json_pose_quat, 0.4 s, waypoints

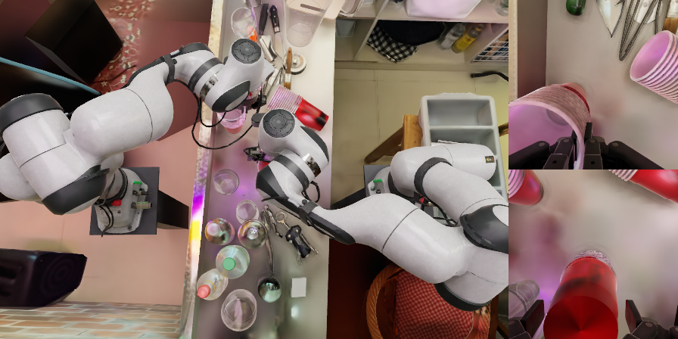R 59 -46 172, 1 0 -100, 0 -100 0, 89. L 226 39 167, -1 5 -100, 0 -100 -5, 9. Camera -196 2 1264, 20 1 -98, -1 -100 -1
{"right": {"position": [0.059, -0.046, 0.172], "rotation": [0.002, 1.000, 0.000, 0.004], "gripper": 0.089}, "left": {"position": [0.226, 0.039, 0.167], "rotation": [0.023, -1.000, -0.002, 0.004], "gripper": 0.009}}

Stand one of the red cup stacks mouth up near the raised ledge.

{"right": {"position": [0.058, -0.046, 0.172], "rotation": [0.001, 1.000, 0.000, 0.002], "gripper": 0.050}, "left": {"position": [0.221, 0.037, 0.171], "rotation": [0.014, -1.000, -0.002, 0.008], "gripper": 0.034}}
